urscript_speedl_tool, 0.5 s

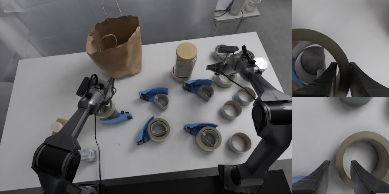R 312 786 484, 3 93 38, 99 2 -12, 27. L -222 755 350, -16 94 28, 44 -19 88, 14. Camera 871, -5 91 42, 100 6 0

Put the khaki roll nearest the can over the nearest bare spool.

speedl(in_tool([-0.008, 0.000, 0.066, -0.02, -0.02, 0.03]), a=5) # right
rq_move(187) # right
speedl(in_tool([0.001, 0.001, -0.001, 0.00, 0.00, 0.00]), a=5) # left
rq_move(255) # left
